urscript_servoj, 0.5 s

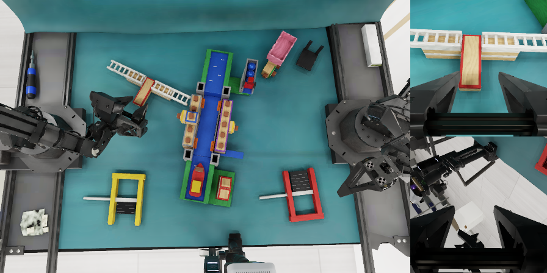R joints 59 -55 55 -32 45 148, -167 -284 261, -43 68 -60, 6 -64 -77, 49. L joints -19 5 66 -91 -58 19, 97 207 61, 75 -41 -51, -46 -89 5, 48. Camera -164 7 800, 21 0 -98, -2 -100 0
servoj([1.0322, -0.9631, 0.9528, -0.5572, 0.7853, 2.5899]) # right
rq_move(60) # right
servoj([-0.3257, 0.0862, 1.1559, -1.5907, -1.0071, 0.3295]) # left
rq_move(64) # left

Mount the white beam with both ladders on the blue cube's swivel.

servoj([-0.2747, 0.1308, 1.1701, -1.5330, -0.9993, 0.3099]) # left
rq_move(55) # left
